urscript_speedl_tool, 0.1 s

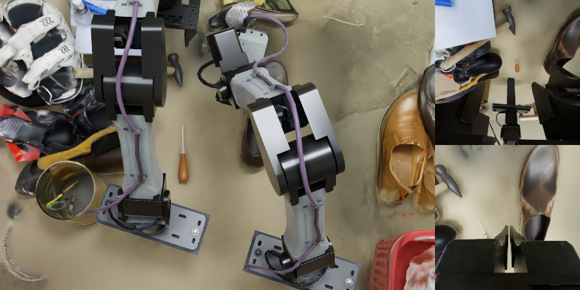R 38 1102 397, 6 91 40, 97 5 -25, 3. L -107 990 481, 0 100 -1, 99 0 -10, 87. Camera 1239, 0 97 25, 100 0 0

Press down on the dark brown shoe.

speedl(in_tool([0.021, -0.001, 0.126, -0.02, -0.23, -0.04]), a=5) # right
rq_move(254) # right
speedl(in_tool([0.000, 0.000, 0.000, 0.00, 0.00, 0.00]), a=5) # left
rq_move(0) # left
